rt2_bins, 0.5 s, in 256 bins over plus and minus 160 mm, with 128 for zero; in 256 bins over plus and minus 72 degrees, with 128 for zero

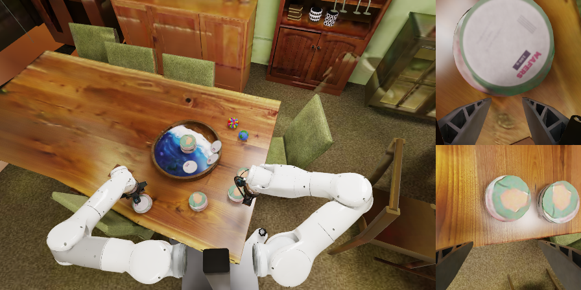R 344 -145 129, 19 5 -98, 91 -39 15, 81. L 391 450 44, 17 10 -98, -51 86 0, 38. Camera -117 -8 1259, 56 1 -83, -1 -100 -2

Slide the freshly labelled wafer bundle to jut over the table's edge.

0 128 128 128 128 128 128 0 111 117 117 127 128 128 132
